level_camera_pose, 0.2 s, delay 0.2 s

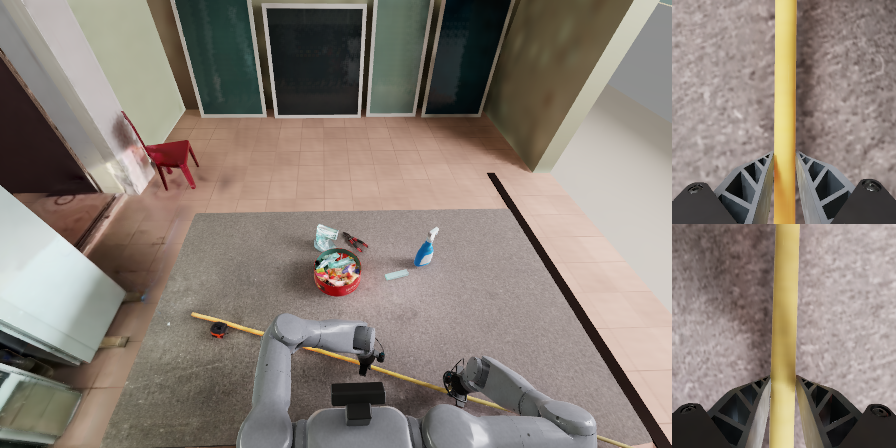R 451 1298 347, -19 98 5, 28 0 96, 15. L 145 1302 443, 21 98 -5, -28 1 -96, 14. Camera 1326, 1 72 69, 100 -1 0
R613824337481598505528500596015 L536826361521598495472501404014

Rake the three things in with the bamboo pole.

R615824336481598505524500597000 L537826355522597494475500403000
